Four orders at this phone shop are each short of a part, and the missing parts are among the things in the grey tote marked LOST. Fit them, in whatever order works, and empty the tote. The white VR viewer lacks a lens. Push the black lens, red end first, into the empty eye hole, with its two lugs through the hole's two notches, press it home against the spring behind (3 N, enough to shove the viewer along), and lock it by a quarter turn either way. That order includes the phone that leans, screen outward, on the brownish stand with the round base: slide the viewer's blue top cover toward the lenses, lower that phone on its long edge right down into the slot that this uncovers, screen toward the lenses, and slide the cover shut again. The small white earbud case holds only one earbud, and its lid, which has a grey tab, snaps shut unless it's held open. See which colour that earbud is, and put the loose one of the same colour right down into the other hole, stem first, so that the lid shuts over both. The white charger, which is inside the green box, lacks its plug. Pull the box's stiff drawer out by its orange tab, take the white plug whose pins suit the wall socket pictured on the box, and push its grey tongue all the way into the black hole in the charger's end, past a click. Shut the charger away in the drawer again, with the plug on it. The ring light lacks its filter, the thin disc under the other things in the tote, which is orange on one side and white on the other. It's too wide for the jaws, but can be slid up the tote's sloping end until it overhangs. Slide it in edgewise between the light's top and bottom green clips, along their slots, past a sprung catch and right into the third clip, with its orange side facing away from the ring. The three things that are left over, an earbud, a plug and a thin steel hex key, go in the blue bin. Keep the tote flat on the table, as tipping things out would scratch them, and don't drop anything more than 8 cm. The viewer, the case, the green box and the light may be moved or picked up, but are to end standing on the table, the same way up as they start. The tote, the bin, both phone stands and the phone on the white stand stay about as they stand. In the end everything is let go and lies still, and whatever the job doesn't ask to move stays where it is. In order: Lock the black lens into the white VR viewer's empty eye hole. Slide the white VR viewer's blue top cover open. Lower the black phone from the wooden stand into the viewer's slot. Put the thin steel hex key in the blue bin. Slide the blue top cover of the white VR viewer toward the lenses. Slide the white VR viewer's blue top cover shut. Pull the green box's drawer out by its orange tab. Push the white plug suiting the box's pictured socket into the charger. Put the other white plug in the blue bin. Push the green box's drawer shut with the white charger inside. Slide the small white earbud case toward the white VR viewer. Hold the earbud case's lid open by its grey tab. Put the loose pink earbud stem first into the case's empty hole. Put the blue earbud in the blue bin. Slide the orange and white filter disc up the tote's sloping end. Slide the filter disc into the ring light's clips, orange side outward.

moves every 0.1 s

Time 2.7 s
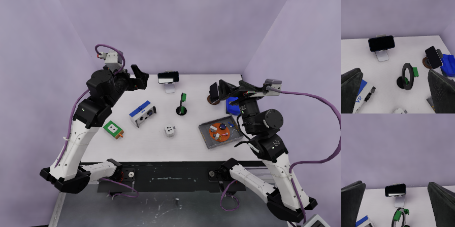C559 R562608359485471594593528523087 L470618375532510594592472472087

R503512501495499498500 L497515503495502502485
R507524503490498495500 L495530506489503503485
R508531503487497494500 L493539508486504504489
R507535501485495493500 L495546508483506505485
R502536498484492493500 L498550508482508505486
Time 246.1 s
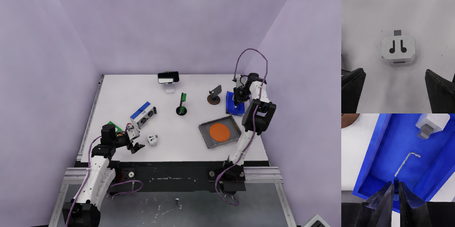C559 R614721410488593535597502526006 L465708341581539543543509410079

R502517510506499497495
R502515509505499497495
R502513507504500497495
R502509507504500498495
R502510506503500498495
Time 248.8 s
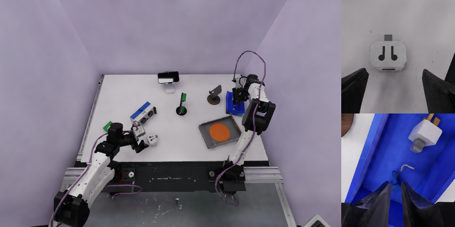C559 R615723414490591541597499526014 L472710341579547539546497411069

R497456491499503500500 L520495519489483497494
R495465484500510500504 L524494520489480495492
R493475476500517500500 L528494522489477493493
R492480470500524499508 L539492522488476490487
R493479474503527498505 L545491522487475488492
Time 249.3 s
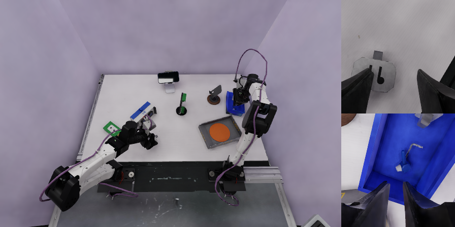C559 R612719406494593536599501514020 L484714343572555542560479423055

R495480480506529497508 L545489524489472485487
R497482482507531497505 L546486524490472483492
R501483491507524497500 L533485521495478484494
R501483491508525496505 L534484519495478483493
R501484490508526496505 L538484517495478481493
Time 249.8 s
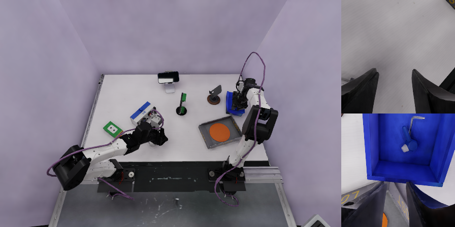C559 R610719398506593536599499486028 L497715347567554551573463443042

R500485490507521496500 L534485512496483484495
R500483489507523496505 L536486511495483482493
R501484489507525496505 L537484512495481480493
R500487482506529496508 L546485509494480477489
R499488479506531496505 L549487505492480475493
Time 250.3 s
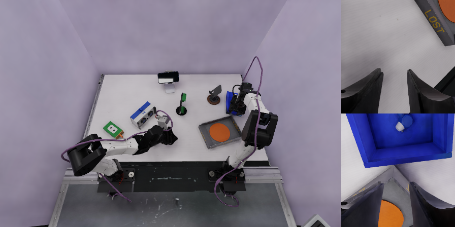C559 R607720390517593533593496462037 L512717347566550557575447460030

R499488479507532496508 L547486505492479473490
R500488479507533496505 L545483505492478472494
R500489479507533496508 L544482503492479471494
R501489479507533495505 L542482501492480470500
R500491477506533495505 L539483500492481470500
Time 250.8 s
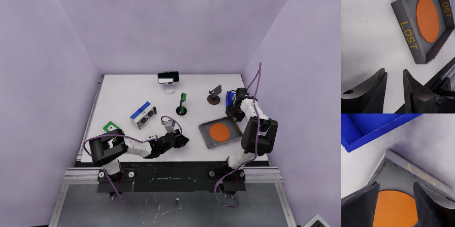C559 R605720381530591528575496434047 L529718345565541564565426481021

R500491475505533495500 L536484499491482470500
R503491480504526496500 L525483501494485476500
R503491479503524496500 L521483500494487477500
R504492479502523496500 L518484500495488478500
R502493477501522496500 L519487498495489480500
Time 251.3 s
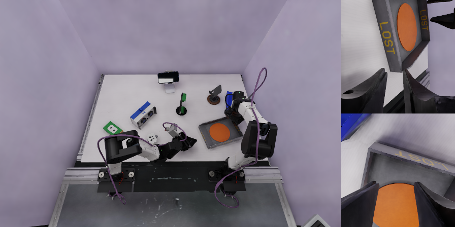C559 R603721376537590522555497417049 L539718343565532569547412497021

R503492481501517496500 L514490498496491484500
R504492482500515496500 L510489499497492486500
R505492483500514496500 L508488500497493487500
R504492483500513496500 L508491499497493488500
R504492482500513496500 L508493497497494489500
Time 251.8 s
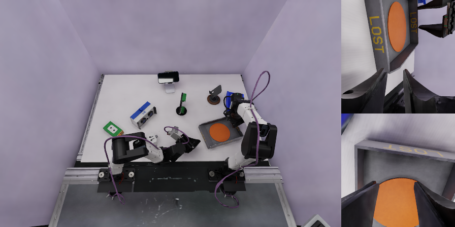C559 R602721372540590517543498410049 L544717341564527571536407504021

R504492482500512495500 L508494496497494489500
R504492483500512495500 L508495497498494490500
R504492484500510495500 L506494498498495491500
R505492486500508495500 L503494499499496493500
R506491488500506495500 L500493500500496494500
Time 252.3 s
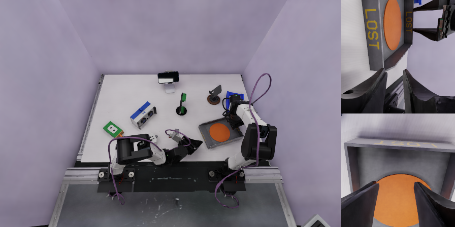C559 R601722369542590513535498406049 L546717340564525573529404508021

R507491490500505495500 L500494501500497496500
R507491491499504496500 L499495500500497497500
R507491491499504496500 L499496500500498498500
R507491491499503496500 L499496500
R506491493500503496500 L500497500
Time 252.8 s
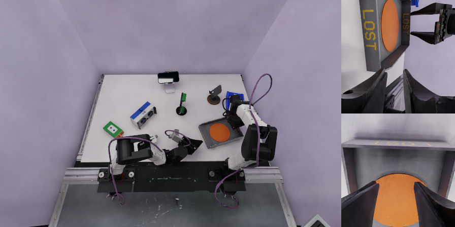C559 R602721368543589512533497406049 L546717340563524574526404508021

R505493495500502497500 L500498500
R503496498
hold
hold
R500500502
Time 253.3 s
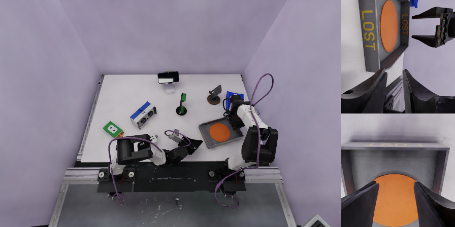C559 R603719366546588511531496405049 L546716340563523574526404508021

R500500503
R500500503
R499500503
R500500503
R500500503
R500501502
R499501502
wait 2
R504514502500500500481
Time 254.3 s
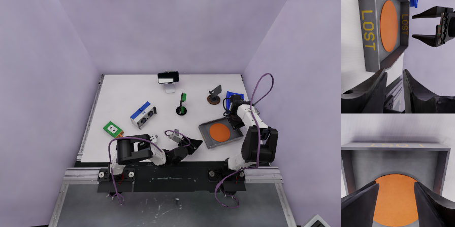C559 R603719367546588511531496405046 L546716340563523574526404508021

R509526504500501500481
R509535503500501500481
R507539500500500500493
R505531500501500500495
R503523502
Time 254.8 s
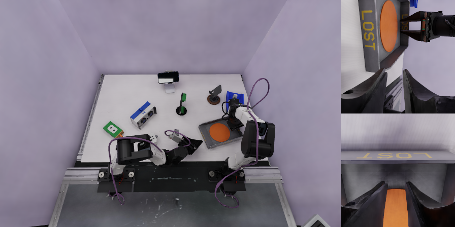C559 R605730368546588510530495405024 L546716340563523574525404508021

R503514502
R502510500
R496507496
R490506493
R485506490
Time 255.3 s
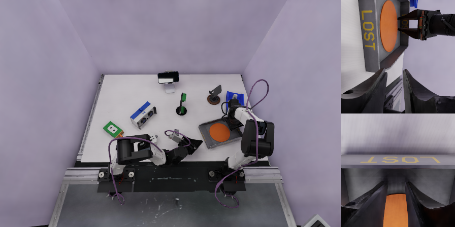C559 R604731369546588512530497405024 L546716340563523574525404508021

R482506488
R476505485
R472505481
R467505478497501502500
R466506475496501503500
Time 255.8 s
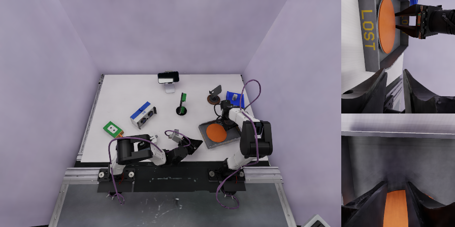C559 R596731369548586515532499405024 L547716340563523574525404508021

R468506474496502503500
R470505473496502503500
R477505475495503503500
R480505476495503503500
R483505477495503503500
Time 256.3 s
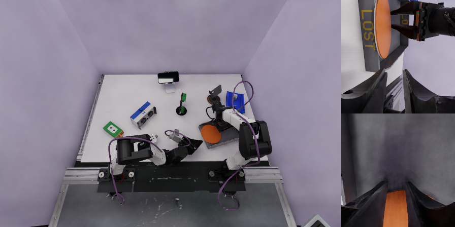C559 R587731367548586516532500405024 L547716340563523574525404508021

R482505477495502503500
R484505478495502503500
R486505479495502503500
R487504480495502503500
R487504480495501503500
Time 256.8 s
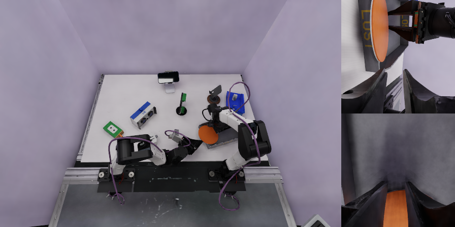C559 R583731365548586516531500405024 L547716340563523574525404508021

R487503481495501503500
R488503482495501503500
R491503483495501503500
R494503485495501503500
R495503486495501503500
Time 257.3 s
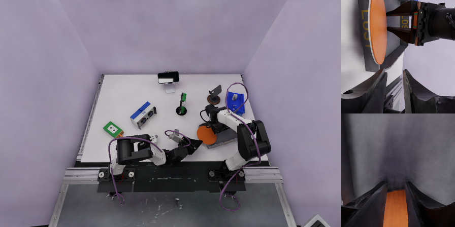C559 R580731364548586516531500405024 L547716340563523574525404508021

R496503486495500503500
R496503486495500503500
R496503486495500503500
R496503487496500502500
R498503490497500501500
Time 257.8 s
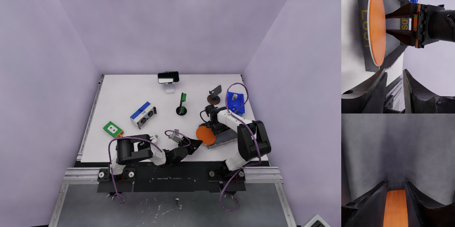C559 R579731362546588513530498405024 L547716340563523574525404508021

R500503493
R502502496
R502502497
R502502498
R502502498
R502502498
R502502498
R502502498
R502502498
R502502499
R502502499
R502502499
R502502499
R506501500 L497509499500500499505
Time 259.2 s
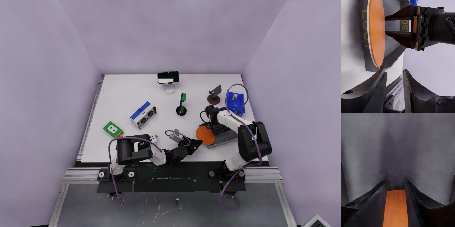C559 R579731361546588513530498405024 L547716340563523574525404508021

R510501501 L494518499500500498505
R513500502 L493524501499500498508
R514499503 L491533502499500499505
R515493504 L493529504
R514489505 L496519505
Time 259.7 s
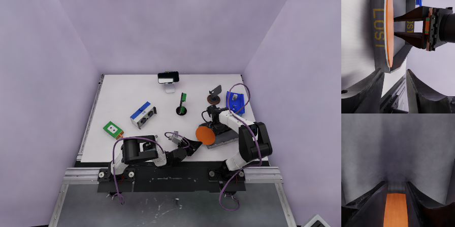C559 R581731360545589511530496405024 L546722340564523573525403508029

R512486506 L498511506
R509486508 L498508507
R507484511503499499500 L497509507
R507481514505500499500 L497509506
R507478516506500499500 L497508505
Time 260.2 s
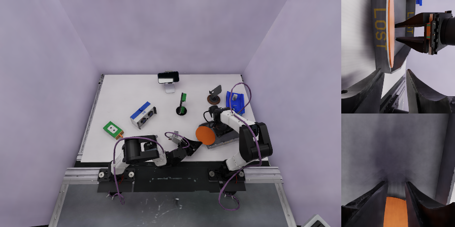C559 R583731357546589506531491405024 L547722340565522573524403508029

R506476519507500500500 L497508505
R505475521508500500500 L497508505
R504478520508500500500 L497508505
R503481519508500500500 L498504503
R503484518507500500500
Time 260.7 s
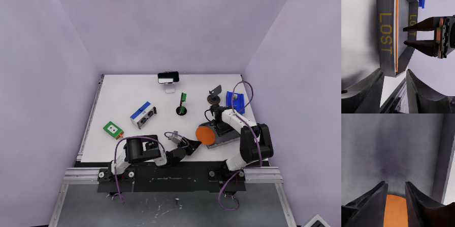C559 R584728357546589506531490405024 L546724341564522574524403509029

R503484519508500500500
R503484520508500500500
R503484520508500500500
R502486518508500499500
R502491512505500499500 L499502499
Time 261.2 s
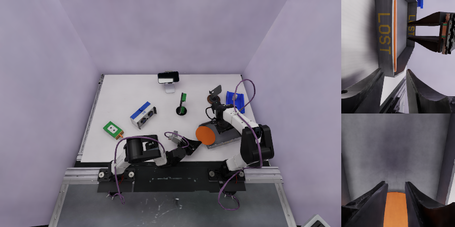C559 R584725361545589510530495405024 L546724341564522574523403508029

R502497506503500499500
R502499504 L499502500
R502500502
R502500502
R502500502
R502500502
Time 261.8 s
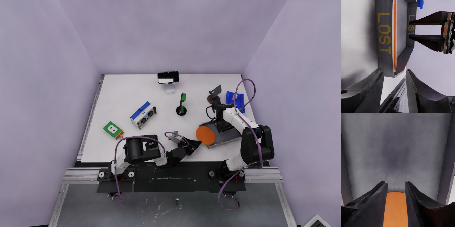C559 R585724361545588511531496405024 L546724341564522574523403509029

R501500501
hold
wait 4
L501502502
L502503503
L503503505
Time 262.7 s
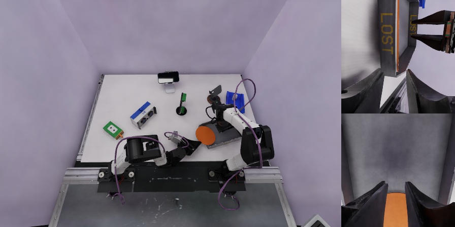C559 R585724362546588511531496405024 L546725342564523573524403509029

L505501506
L507497507
L509495507
L512494508
L512494508
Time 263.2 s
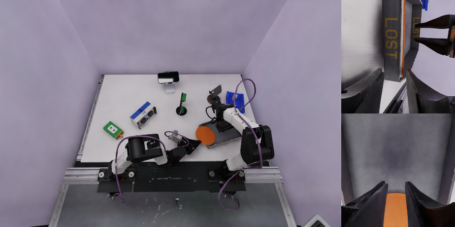C559 R585724362546588511531496405024 L546727344564523574524403510029

L512496509500500499491
L512497509500500499491
L511497507500500499493
L508498504
L506498502
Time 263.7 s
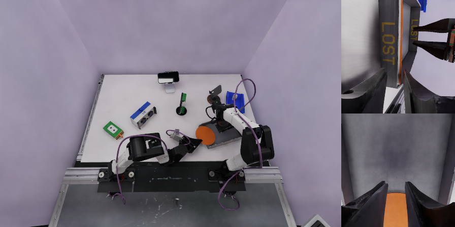C559 R585724362546588512531496405024 L548727346564523574523403510021

L506497502
L506497502
L506497502
L505497502
L502499501
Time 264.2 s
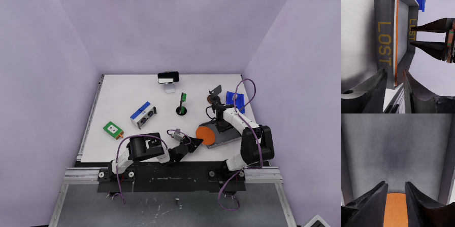C559 R585724361546588511531496405024 L550726346564522574522403510021

hold
hold
hold
hold
hold
R506486502 L500500500501500500489
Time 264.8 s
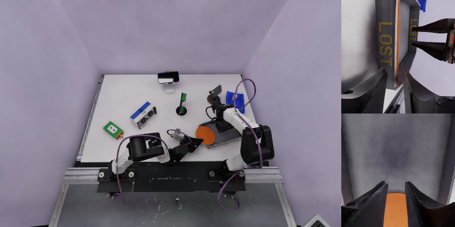C559 R585724361546588511531496405024 L550726346564523574523403510019

R511473504499499500500 L500500500501500500489
R515460506 L500499500501500500492
R507459510497491502500 L500499500501500500489
R497465507494484505500 L500498500501500500490
R486476505490477507506 L500498500501500500495
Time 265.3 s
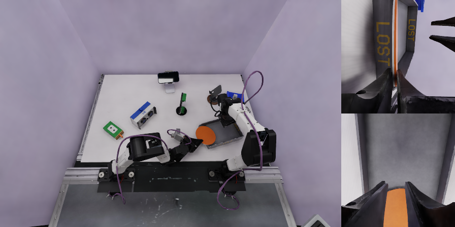C559 R588712366544588516535499406024 L550725346564522574522403510004

R478482505488473509506 L499502500
R475486507488471510507 L499502500
R472489508488470511500 L499502500
R472491508488469511506 L497488496
R471490508490469511500 L495474492
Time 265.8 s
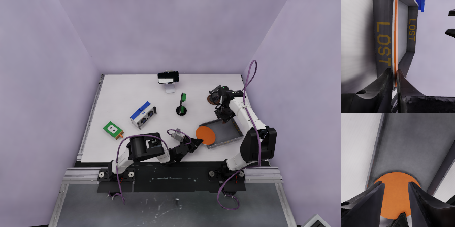C559 R582705370532593519561496421034 L550725346564522574523403509004

R470490509491468511506 L493461490
R469490509492467511500 L491450489
R469490510493467511505 L490454494506499503496
R469491511494467511500 L489469497511498508496
R469491511495467510505 L485488502515496515496
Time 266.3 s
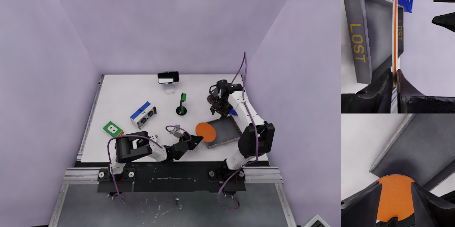C559 R574701375516596522584498445041 L547713346562522575528404505004

R469491511496467510500 L483497505517495519496
R469491511497467510505 L482494507519495519496
R469491511498467511500 L483489507520495518496
R470491511499467511505 L483486508520494518496
R469491512500466511500 L483483509520494518496
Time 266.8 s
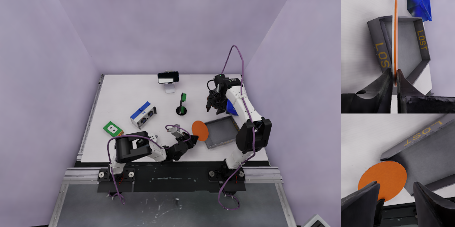C559 R566697380500597524597506476047 L542717349553522582553416488004

R469491512501466510505 L483481509520494517496
R468491513502466510500 L482482509520493519496
R468492512503466510506 L480485510519492521496
R469492512503467511500 L478489510518492523496
R469493512504467511505 L475492511517491524496
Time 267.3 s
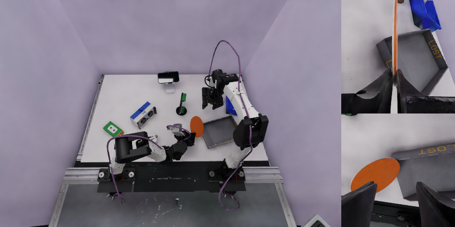C559 R558694384485596525599513510055 L537713353544514589570433476004

R468493513505467511500 L473494513516490526496
R467493513506467511505 L472495512515489527496
R466492514507466511500 L473495511514490527496
R466492514508467512505 L475494509513490526496
R467493513508467512500 L476493509512490525496
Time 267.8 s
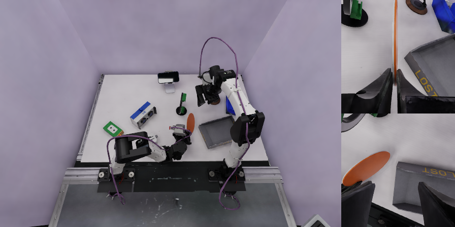C559 R551691389470592525589518542061 L530713357531511594590464475004

R467493513509467512505 L476492509511490524496
R466493514510467512500 L477492509511490524496
R465492514511467512500 L478491508510490523496
R464492513511468513500 L478491508510490523496
R464492514512468513500 L484492506507492516496
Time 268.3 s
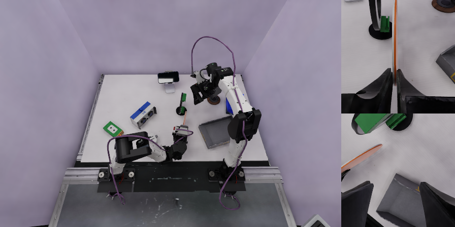C559 R544689393456587523570517570065 L522713360519508598598498481004

R464493514513468513500 L491492504505494508496
R463493514514468514500 L496492503503496502496
R463492514515469514500 L499492502502497498496
R468492512512476513500 L501492502502498497496
R469492513513477513500 L501492501501498496496
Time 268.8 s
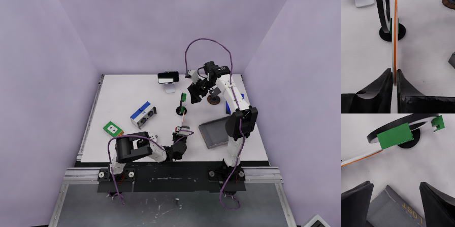C559 R537688396444581518546512588065 L520712361516507599599506484004

R470492513512479513500 L502493501501499496496
R470492513512479513500 L501495501501499497496
R472493512510483512500 L501496500
R473493510509484511500 L501498500
R474493510509484511500
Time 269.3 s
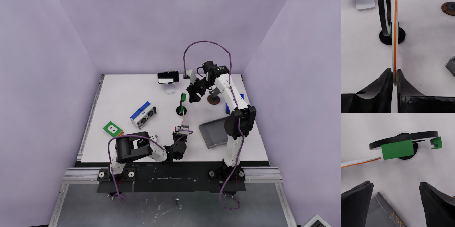C559 R533688398438577516532506594065 L520710361514505599599502485004

R473493510510484512500
R473494510510483512500
R474494509509485511500
R476495507506487510500
R478495506504490509500
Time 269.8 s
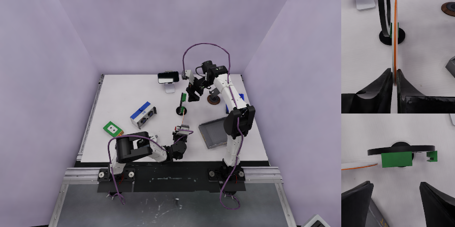C559 R530687400434573515522501597065 L520710361514505599599502485004

R480494506504492509500
R482494504503493509500
R482494503502493509500
R483495503502493509500
R484495503502494508500
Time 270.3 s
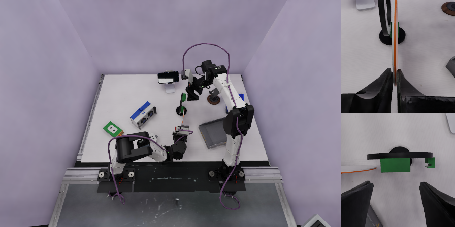C559 R528687401431571514519499598065 L520710361514505599599503485004

R487496502501495506500
R492496500501497504500
R496496500500499503500
R499498499
hold
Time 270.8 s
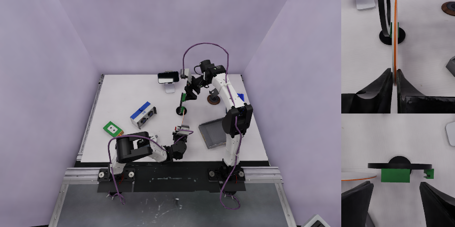C559 R525686401427567512515499599065 L520710361514505599599503485004

R502500499
R502501499
R502501499
R502501499
R502501499
R502501499
R502501499
R502501499
R502500500
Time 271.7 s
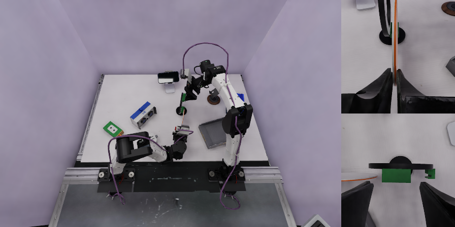C559 R525686401427567511515500599065 L520710361514505599599503485004

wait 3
R499505500 L499500504
R497511500 L499499508500500499496
R497512501 L499499509
R495509501 L498499511
R493503503504500500500 L498499511
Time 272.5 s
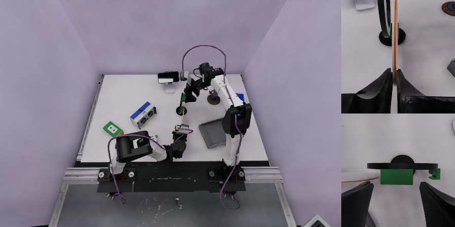C559 R525692401427568510516503599065 L520711363515506599599503485004

R493503502504500500500 L499498511
R494500502504500499500 L499498509
R494498502504501500495 L500497510
R494496502504501500495 L499497511500499498496
R493497501503500500500 L499496512
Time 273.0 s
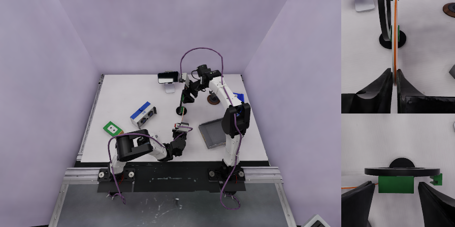C559 R523694401427567511516502599060 L520711366515506599599502485004

R495496502503500499500 L499497510
R496495501503500499500 L499498507
R498495502 L500499504
R499495502 L499500503
R499495502 L499500503
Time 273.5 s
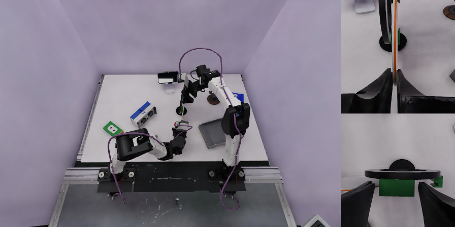C559 R522695401427568511516502599060 L520710367515505599599502485004

R499495502 L499500503
R499495501 L499499503
R498495501
R499494501
R500495501
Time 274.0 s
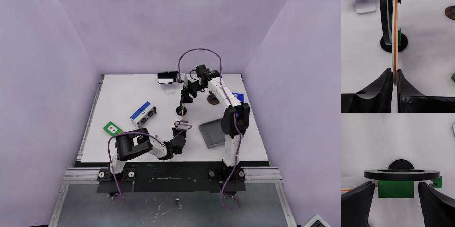C559 R521695401428568511516501599060 L520710368514506599599502486004

R500495501
R500495501
R500496501
hold
hold
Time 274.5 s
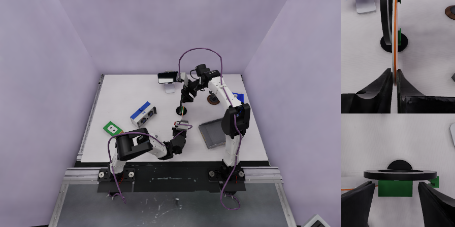C559 R521693402428568513516499599060 L520710368514506599599502486004

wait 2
R500501499
R499502499
R499502499
hold
R499502499500500500468
R499502499500500500468
R499502499500500500477
